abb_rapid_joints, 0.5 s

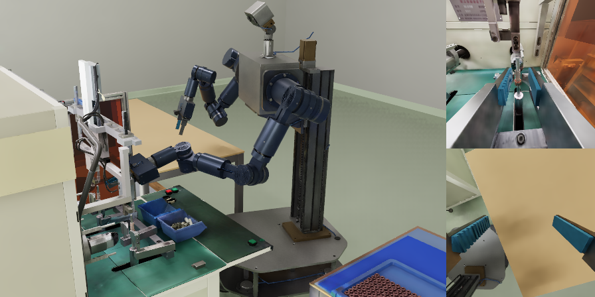R joints 120 -68 60 134 34 -128 -129, 379 -423 120, 30 2 -95, 0 -100 -2, 92. L joints -115 -95 143 -73 56 70 -83, 756 285 171, 93 27 -26, 28 -96 1, 23. Torso joints 491. Base. Camera 795 2010 917, -24 -91 -34, -97 26 0
T_ROB_R: MoveAbsJ [120.2,-67.9,60.5,133.8,34.2,-128.4,-129.3], vmax, fine, tool0;
T_ROB_R: g_MoveTo 91.6;
T_ROB_L: MoveAbsJ [-114.8,-94.7,143.2,-73.1,56.2,69.6,-82.7], vmax, fine, tool0;
T_ROB_L: g_MoveTo 23.3;
Set_torso [491.0];
Set_base [0.0,0.0,0.0];

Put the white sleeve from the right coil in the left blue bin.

T_ROB_L: MoveAbsJ [-117.1,-94.6,141.7,-62.9,57.6,63.3,-89.6], vmax, fine, tool0;
T_ROB_L: g_MoveTo 22.2;
Set_base [-0.1,0.0,0.0];
